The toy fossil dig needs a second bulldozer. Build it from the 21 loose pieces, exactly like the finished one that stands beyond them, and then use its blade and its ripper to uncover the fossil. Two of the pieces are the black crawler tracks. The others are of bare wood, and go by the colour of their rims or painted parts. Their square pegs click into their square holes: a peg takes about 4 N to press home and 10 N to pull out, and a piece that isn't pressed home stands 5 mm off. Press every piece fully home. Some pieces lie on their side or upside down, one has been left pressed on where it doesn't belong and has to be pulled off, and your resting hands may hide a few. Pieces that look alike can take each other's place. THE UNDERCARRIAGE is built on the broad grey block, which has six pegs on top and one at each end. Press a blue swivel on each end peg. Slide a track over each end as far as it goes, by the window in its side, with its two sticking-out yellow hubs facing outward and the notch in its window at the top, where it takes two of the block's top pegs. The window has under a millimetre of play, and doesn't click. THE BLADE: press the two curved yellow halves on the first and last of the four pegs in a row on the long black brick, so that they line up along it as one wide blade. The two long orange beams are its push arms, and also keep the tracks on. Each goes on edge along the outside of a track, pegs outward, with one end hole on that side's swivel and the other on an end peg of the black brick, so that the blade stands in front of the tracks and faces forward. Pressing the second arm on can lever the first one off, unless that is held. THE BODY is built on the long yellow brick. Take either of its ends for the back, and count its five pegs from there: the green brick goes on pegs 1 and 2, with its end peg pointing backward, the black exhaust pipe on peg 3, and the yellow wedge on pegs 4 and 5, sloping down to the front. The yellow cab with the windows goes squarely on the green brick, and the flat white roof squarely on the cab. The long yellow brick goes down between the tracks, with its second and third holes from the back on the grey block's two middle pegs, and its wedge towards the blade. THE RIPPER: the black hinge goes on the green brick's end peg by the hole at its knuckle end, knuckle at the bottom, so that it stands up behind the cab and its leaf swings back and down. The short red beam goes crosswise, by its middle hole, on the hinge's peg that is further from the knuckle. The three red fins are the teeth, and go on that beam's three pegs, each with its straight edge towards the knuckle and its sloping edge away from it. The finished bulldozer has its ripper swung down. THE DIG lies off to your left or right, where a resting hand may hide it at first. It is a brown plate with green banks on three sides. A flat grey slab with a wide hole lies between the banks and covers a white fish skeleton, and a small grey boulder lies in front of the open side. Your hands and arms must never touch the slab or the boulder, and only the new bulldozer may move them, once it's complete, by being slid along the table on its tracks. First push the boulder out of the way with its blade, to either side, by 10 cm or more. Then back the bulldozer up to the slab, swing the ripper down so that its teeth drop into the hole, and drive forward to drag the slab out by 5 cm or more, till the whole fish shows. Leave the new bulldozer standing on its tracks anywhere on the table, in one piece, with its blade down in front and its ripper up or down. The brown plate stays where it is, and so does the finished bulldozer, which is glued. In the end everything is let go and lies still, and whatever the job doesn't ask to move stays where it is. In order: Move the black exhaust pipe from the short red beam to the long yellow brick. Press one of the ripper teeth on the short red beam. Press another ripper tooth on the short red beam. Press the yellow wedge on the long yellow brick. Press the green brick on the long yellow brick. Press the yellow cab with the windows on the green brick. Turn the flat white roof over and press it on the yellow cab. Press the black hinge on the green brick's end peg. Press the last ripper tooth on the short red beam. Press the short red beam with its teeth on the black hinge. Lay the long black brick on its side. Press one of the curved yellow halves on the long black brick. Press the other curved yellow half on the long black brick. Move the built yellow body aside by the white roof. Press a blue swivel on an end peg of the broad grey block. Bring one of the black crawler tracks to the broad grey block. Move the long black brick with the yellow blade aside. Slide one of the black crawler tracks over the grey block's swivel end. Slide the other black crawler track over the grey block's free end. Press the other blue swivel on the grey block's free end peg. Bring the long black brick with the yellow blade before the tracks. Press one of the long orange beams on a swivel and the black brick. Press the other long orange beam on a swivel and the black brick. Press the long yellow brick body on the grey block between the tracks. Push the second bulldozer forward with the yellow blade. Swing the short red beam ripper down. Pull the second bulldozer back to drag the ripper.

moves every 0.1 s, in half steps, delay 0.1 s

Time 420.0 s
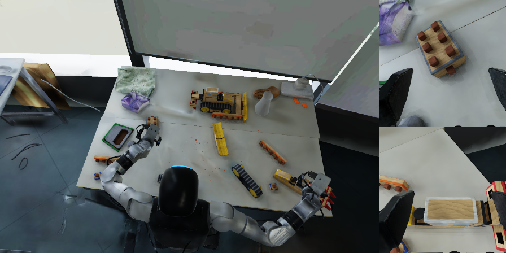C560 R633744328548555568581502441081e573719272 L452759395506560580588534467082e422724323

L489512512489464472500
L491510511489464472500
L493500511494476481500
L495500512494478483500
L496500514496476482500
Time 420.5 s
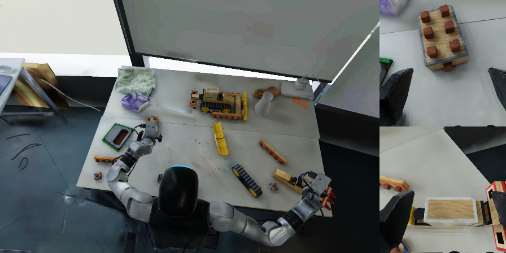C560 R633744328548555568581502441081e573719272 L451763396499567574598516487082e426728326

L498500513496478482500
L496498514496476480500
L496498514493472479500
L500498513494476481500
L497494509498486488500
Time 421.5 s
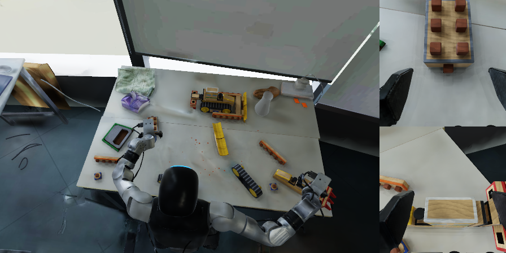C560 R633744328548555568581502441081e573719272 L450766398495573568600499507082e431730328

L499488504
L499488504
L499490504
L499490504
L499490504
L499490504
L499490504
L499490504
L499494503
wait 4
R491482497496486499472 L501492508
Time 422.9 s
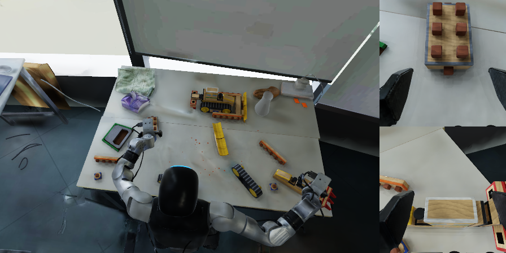C560 R633744328548555568581502441081e573719272 L450765399496573569600499508082e430730328

R481466493492472501472 L502486514503498501500
R462468487490464501484 L501496516
R448478481490462501500 L500510513
R432500478490462501500 L497518516
R426510480492462501500 L498520520
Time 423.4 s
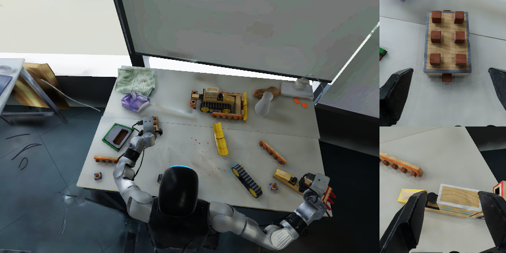C560 R625740325532561573591500460054e572713268 L450764401495572569600499508082e432729330

R446512488496474499500 L499516515
R448522489495474497500 L497520518
R444534489493472498500 L497522522
R446540484490474501500 L497524522
R449550491490474501500 L494524521
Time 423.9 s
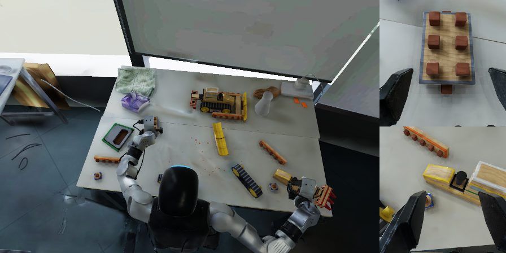C560 R612745323515564575598499481054e569715261 L450768405496572569600498509082e435729332

R454556494490474501500 L496522520
R456562493490476501500 L498520520
R468556498491478499500 L496516514
R480550502492482501500 L497512509
R490544501494486500500 L498506507
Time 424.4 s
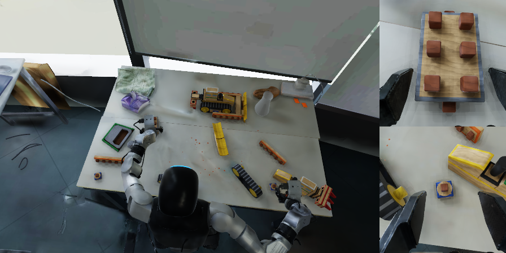C560 R602755323500568574600499500054e567718259 L449772409495572569600498509082e439728334

R497540497492492501500 L500504506
R496532495494494500500 L501502504
R498528494494494500500 L501502504
R499522496496494499500 L503500503
R501522496496496499500 L501502504
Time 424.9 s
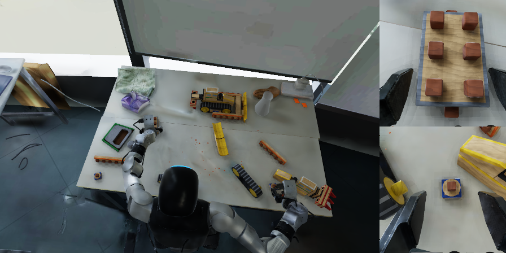C560 R600761324495569572600500507054e568720261 L449773409495572569600498510082e440728335

R499520496496496499500 L503502503
R501514496 L502504506
R502510493 L502504508
R504506492 L502504506
R504504494
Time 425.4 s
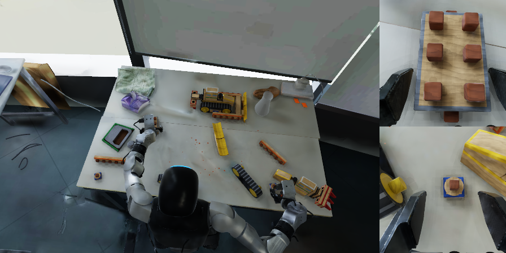C560 R600764325493570571599500510054e569721262 L449774410495572569600498510082e442728336

R504504492 L501498502499502504460
R504504494 L503498501499502503460
R503504495 L503498501499502503460
R504504494 L503500501501502502460
R504504494 L503500501501502504460
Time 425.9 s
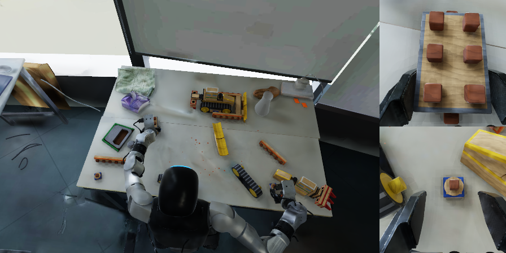C560 R600764325493570571599500510054e569721262 L449774410495572569600498510064e442728336

R504504494 L503500501501502504460
R503504495
R503504495 L504500501
R503504495 L504500501
R503504495
R503504495
R503502495
R503502495
R501502496
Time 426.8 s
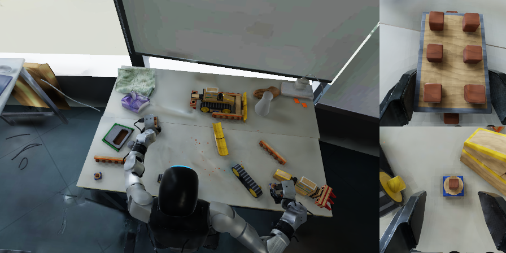C560 R600764324493571571599500510054e569721262 L449774411494572570600499509064e442728336

hold
hold
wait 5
R505510503498498501500 L500486500
R506522506498496501500 L500470500
R506530511 L504460499499516498490
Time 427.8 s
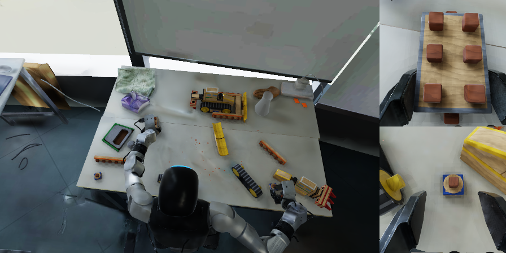C560 R600765324493571570599500510054e569721262 L449773410494572569600500509064e442728336

R500530515 L506454500501528496490
R498532520 L511456494501538497490
R497532524 L519462488502542499490
R498528520 L521462481502544499490
R498524513 L527460479502544499490
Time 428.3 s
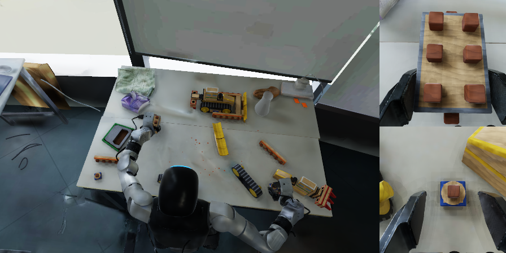C560 R600771329491571570599500512054e570725267 L451766408511573568599499485064e436723335

R498518507 L531458473502544499490
R499512504 L536460469502544499490
R499508503 L538460467504542499490
R501504502 L541460466503542497490
R501502502500498500460 L541460464503542497490
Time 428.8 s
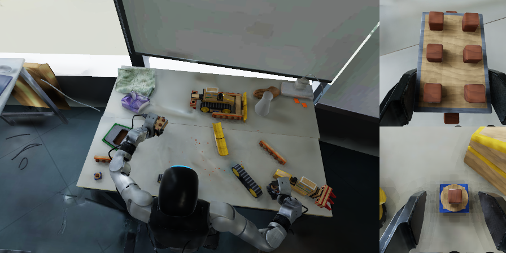C560 R600774331491572569599500512054e570727269 L458760402531573561590498456064e430719332

R501502502500498500460 L542460461504542499490
R499502503500498500460 L542462461504542499490
R499500503500500500470 L544462461503542497490
R498500501500500500470 L542464461503542497490
R498500501500500500470 L542464461503542497490
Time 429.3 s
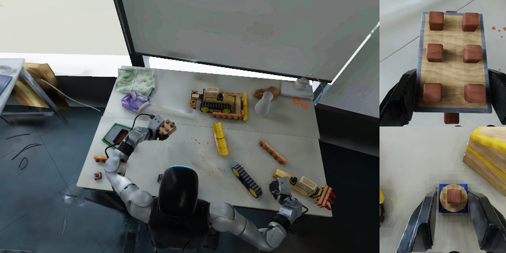C560 R600774331492572569599500512030e570727269 L469753392552573545568497427064e427714331

L541466464503542497490
L539468464503542497490
L536470467503540497490
L531472471505538496490
L520478483505526496490
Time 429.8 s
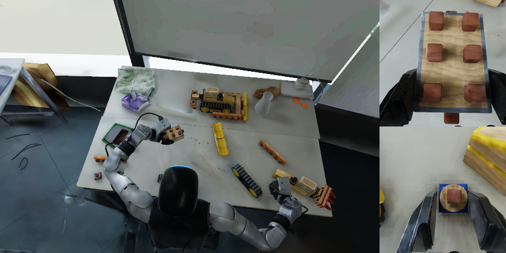C560 R600774331492572569599500512030e570727269 L478748382564572526541496409064e427711331

L517480486505524496490
L515480489503524497490
L516480491503524497490
L510484497503516497490
L506484500505516496490
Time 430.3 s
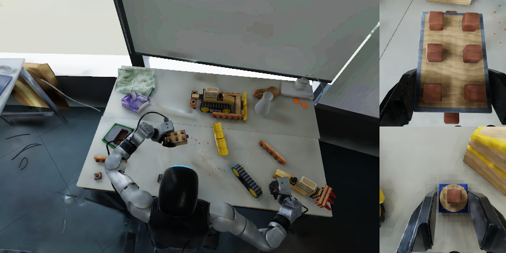C560 R600774331492572569599500512030e570727269 L482746377568572512521496402064e428710332

L510482497505520496490
L511482496504524494490
L506484500503516495490
L503486503503522495490
L503486501503530497490
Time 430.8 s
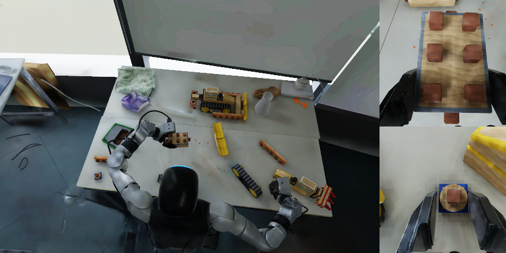C560 R600774331492572569599500512030e570727269 L484745375570572501505496400064e430710334

L501488504503524497490
L496488508503510497490
L496488508
L501488508503498495490
L501488508503498495490
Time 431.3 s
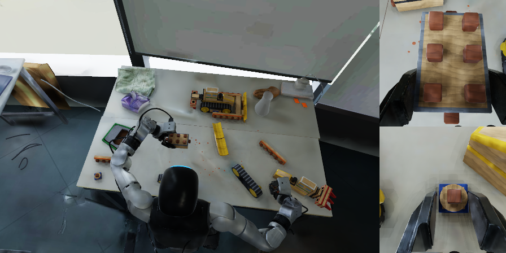C560 R600774331492572569599500512030e570727269 L485745375569572492493496400064e433710336

L501488508503498495490
L500488506503498497490
L500488506
L500488506503498497490
L500488506503496495490
L500488506503496495490
L500488506503498495490
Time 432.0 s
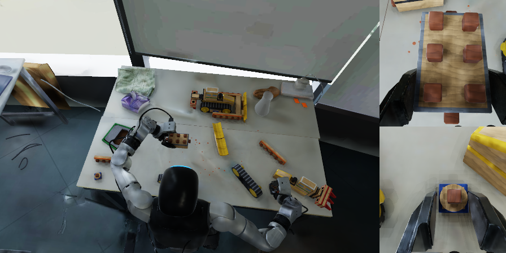C560 R600774331492572569599500512030e570727269 L485745375569572492493496400064e433710336

L500488506
L498488507503498495490
R500486500 L500488506503498495490
R500470500 L500488506503498495490
R503422501 L500490506503496495490
R504380507 L500490506503496495490
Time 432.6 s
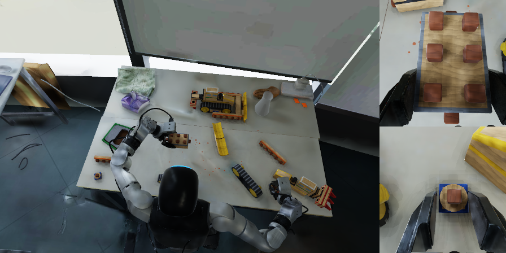C560 R600772330492573568599500512030e570724268 L485745375569572492492496400064e433710336

R502352512 L499488509503496495490
R499346515506500500490 L498488507
R500392515508500499490 L498488507
R502442512508500499490 L500488506
R504478505507502502490 L500488506
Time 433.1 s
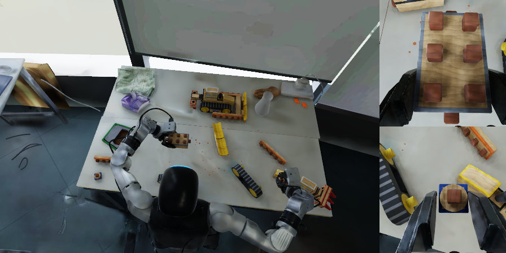C560 R599748331491573567599500513030e572711267 L485745375569572493493497400064e433710335

R504490501 L498488507
R506490500 L498488507
R506492500 L498488507
R506492500 L500488506
R506492500 L499488509
R506492500 L498488507
R506492500 L500488506
R508492499 L500488506
R508492499 L500488506
R506492500 L500488506
R509494501503502497490e500500500 L500488506
R515498501502502493490e500504500 L500488506
R524506503500504487490e501508502 L500488506
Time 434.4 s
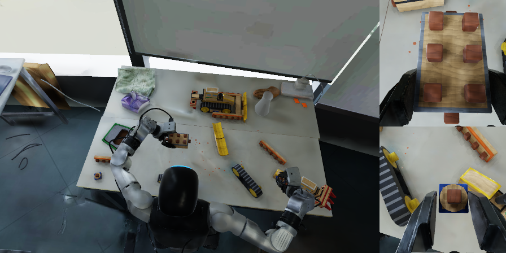C560 R599747331490572568599501513030e572712267 L485745375569572493493497400064e433710335

R535516504498508482490e501512504 L500488506
R545524502496510476490e502518506 L500490506
R554530504497510472490e501522508 L499494504
R559534506495510466490e502524512
R562536509493510460490e503526516
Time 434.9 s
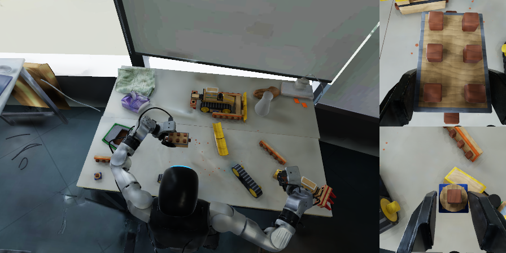C560 R605751333503573568599488509030e572715269 L485743375570571494493498400064e433710335

R564536515494508454490e502530520
R562532524494506449490e502532525
R559526533495502445490e502532531
R555518545495498439490e502532537
R548510556496496434490e501532542
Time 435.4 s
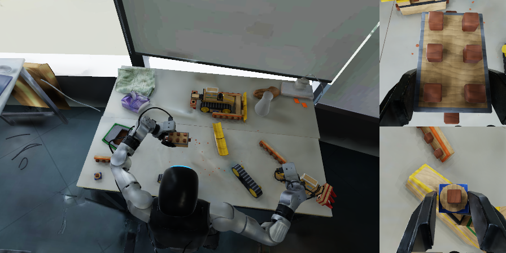C560 R616756341529568567589455507030e573722275 L485743376571571494494498400064e433710335

R533508565496492434490e498532547
R516492581498484429490e498528551
R495458609506474422490e496522558
R471440625513466418490e494518561
R442426634519460414490e492514566
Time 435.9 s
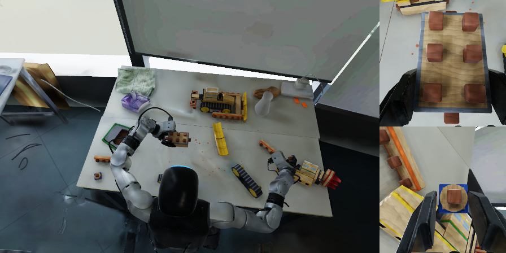C560 R620753361551544574555417512030e572728286 L485743376571571494494498400064e433710335

R409410643522454411490e489508569
R374396644528446411490e487502571
R342386635532440410490e483496573
R309386618536434409490e481490571
R281390598540428409490e479482572
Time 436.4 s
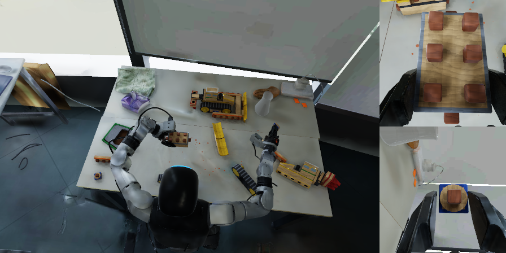C560 R599734389536502593498400502030e570729300 L485743376571571494494498400064e433710335

R261398573540424409490e477474571
R250416545541420411490e475468567
R248438514539418412490e472462564
R258466486534418411490e472458557
R276490463533420412490e470454552
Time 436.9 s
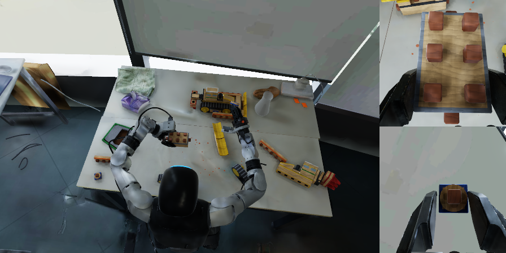C560 R543711404461467586448430450031e564723317 L485743376571571494494498400064e433710335

R300512447529422413490e469450548
R332532436523426415490e469448541
R369550433519432416490e469446535
R403558435513438418490e470446531
R437562441510444421490e470446524
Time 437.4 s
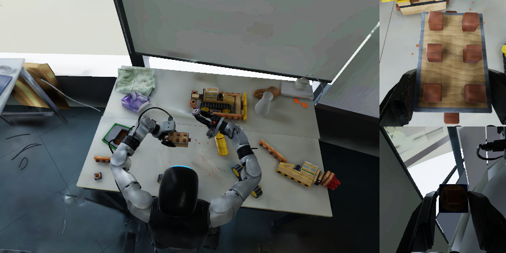C560 R505715392409497542460476412031e558712326 L485743376571571494494498400064e433710335

R466560448507452424490e473448519
R490554457506462429490e475450514
R510546467506470433490e478452509
R522536476504476440490e479456507
R526526483502482447490e478462505
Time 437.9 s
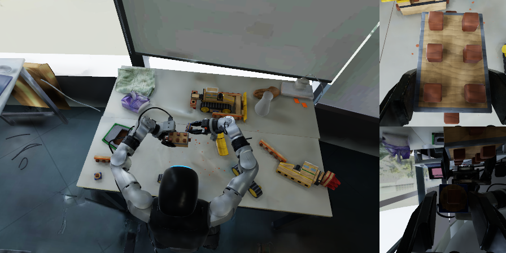C560 R499727380411545511485494401030e553702329 L485743376571571494494498400064e433710335

R530516490502488455490e482466504
R528508495503492463490e485472500
R523500501503494472490e488478502
R514496504505498482490e490484501
R507490508505500490490e492488501
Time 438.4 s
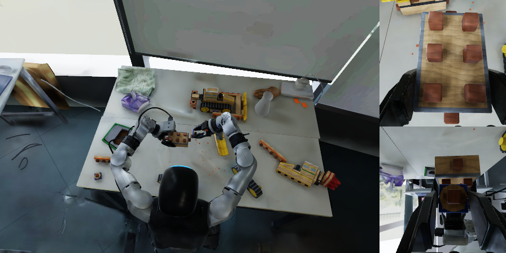C560 R505732377427568502494496400030e550696330 L485743376571571494494498400064e433710335

R502486508505500496490
R499484509506500498490
R499482511508500498490
R499484511508502498490
R499484509508502498490
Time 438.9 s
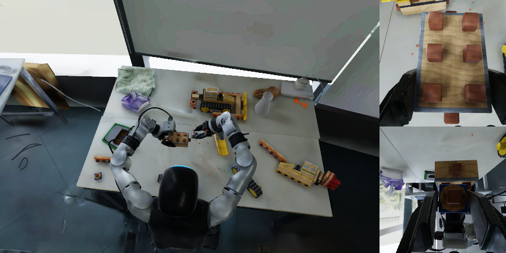C560 R505733376428570501494495400030e550696330 L485743376571571494494498400064e433710335

R497482509506500500490
R499482509506500500490
R497482511506500500490
R499484509506502500490
R499484509506502498490
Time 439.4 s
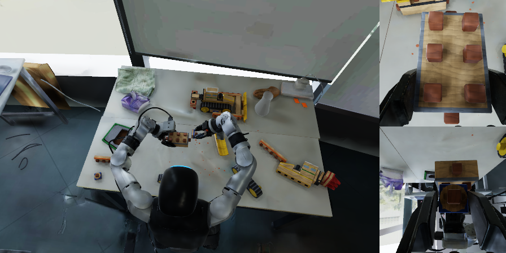C560 R505733376428570501494496400030e550696330 L485743376571571494494498400064e433710335

R499484509506502498490
R499484509506500498490
R497484509506500500490
R497482509508500499490
R499510498508500499490
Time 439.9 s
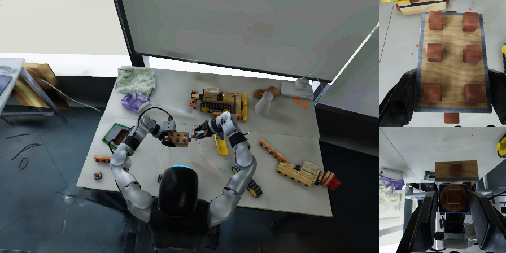C560 R506733376428570501494496400030e550696330 L485743376571571494494498400064e433710335

R503534489506500498490
R503544482
R497522490506498500490
R496514495508500499490e504486492
R497514497508500499490e501484496
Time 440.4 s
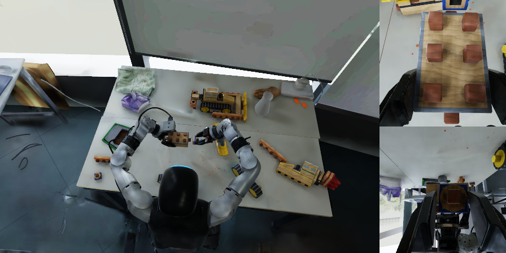C560 R507741373429570501494496400030e554699328 L485743376571571494494498400064e433710335

R498518494
R499514498
R498506501
R499502503
R497502505506500500490e492484501
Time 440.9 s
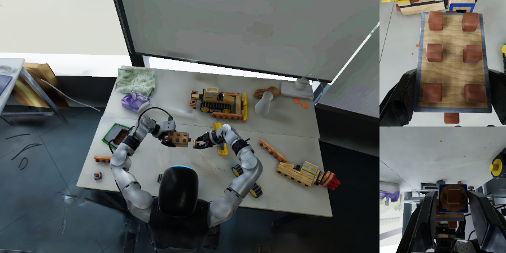C560 R507747370429570501494496400030e556698327 L485743376571571494494498400064e433710335

R499502504506500500490e489480504
R499504504
R497500505
R497492509
R497488509
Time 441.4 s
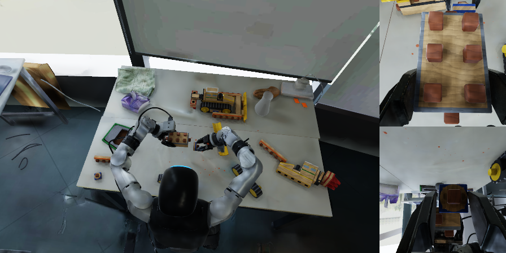C560 R507750369429570502494496400030e555697327 L485743376571571494494498400064e433710335

R497488511
R497486511
R497486511
R497486511
R497486511
R498486513
R498486513506500500490
R498486513506500500490
R496486514506500500490
R498486513506502500490
R498486513506502500490
R500476521510500497490
R503464528513500496490
R503466528513500496490
R500476521511500496490
R499482515510500497490
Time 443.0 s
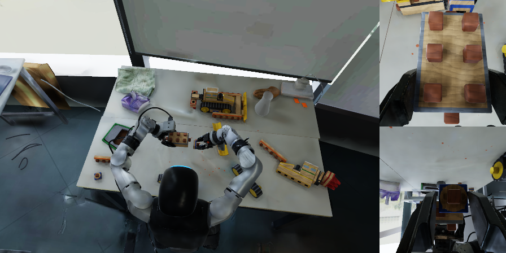C560 R508747370429571503494499400030e555696327 L485743376571571494494498400064e433710335

R499482515508500498490
R498484513508500498490
R499484515508500498490
R499484515508500498490
R498484513508500498490
R499484515508500498490
R499484515508500498490
R498484513508500499490
R499484515508500499490
R499484515508500499490
R498484513508500498490
R498484513508500498490
R495474523508500498490
R491464532507500496490
R489462537507502496490
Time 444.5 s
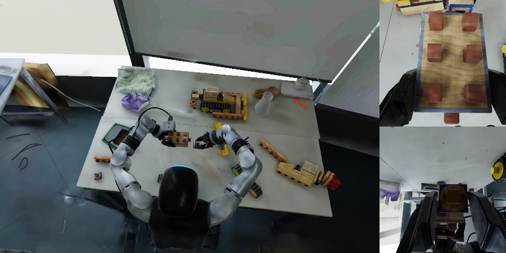C560 R507747371430572503495499400030e554695327 L485743376571570494494498400064e433710335

R488462535508504499490
R492470526508502499490
R496474520508502499490e486482502
R496472520506492492490e468480510
R499474521505482482490
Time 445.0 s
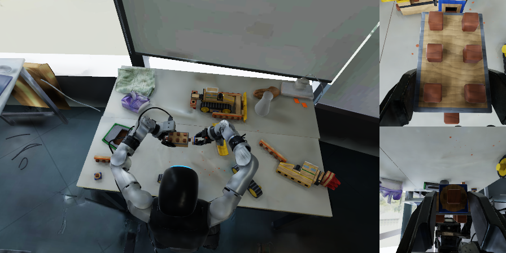C560 R506744374431573504494500400030e551694329 L485743376571570494494498400064e433710335

R499478521505480477490
R501476523508484479490
R500478519508490485490
R500480519508496491490
R499478517509500495490 L501500497
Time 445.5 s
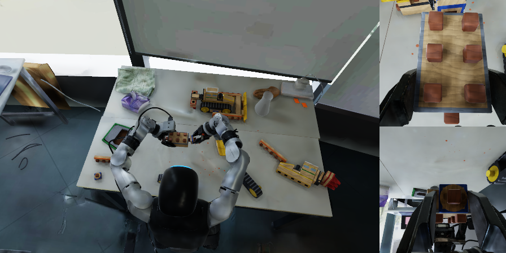C560 R504743375440580493508497400030e542693333 L485743376571570494494498400064e433710335

R494478514510502497490e483480499 L503498497
R492484509510502497490e486478496
R494492502508502499490 L503498497
R496496499506500500490 L506498498
R496494499 L506496498
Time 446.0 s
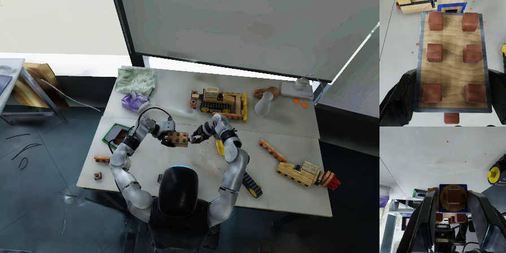C560 R504743375441581494507498400030e542691333 L484743375570571494494497400064e433710335

R494492502508512504490 L506496498
R492490502509524508490 L506496500
R490490503508524518490 L506494500
R487488504507518527490 L504494501
R486482509506506519490 L504494501
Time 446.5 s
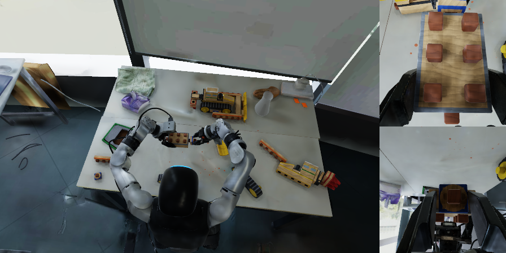C560 R504744374435576504494500400030e546689330 L485744375570571494494497400064e433710335

R485478511506498506490 L504494501
R487478513506496500490 L503494501
R489478512506496500490 L505494503
R491478511506498500490 L505494503
R491480511506498500490 L505494503
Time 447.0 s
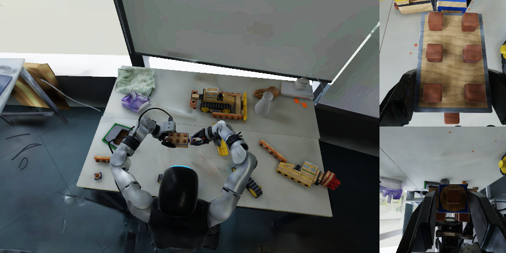C560 R503744374431573505493499400030e548691330 L485743375570571494494497400064e433710335

R491480511508498499490 L504496501
R491480511509498501490 L506496500
R491480511509498501490 L505496503
R491480511508498499490 L504496501
R491480511506498500490 L504496501
R491480511506498500490 L504496501
R491480511506498500490 L504496501
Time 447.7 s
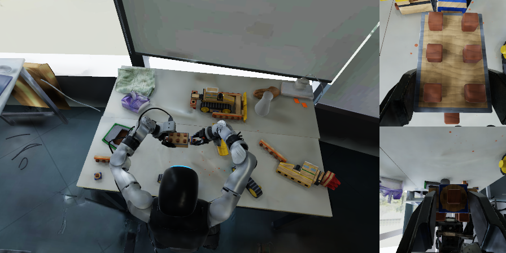C560 R503744374432573505493499400030e548691330 L485743375570571494494497400064e433710335

R491480511509498501490 L504496501
R491480511509498501490 L504496501
R492482509507498502490 L504496501
R492482509507498502490 L504496499
R492482509507498502490 L504496499
R492482507507498502490 L504498499
R492482507507498502490 L504498499
R492484507506498500490
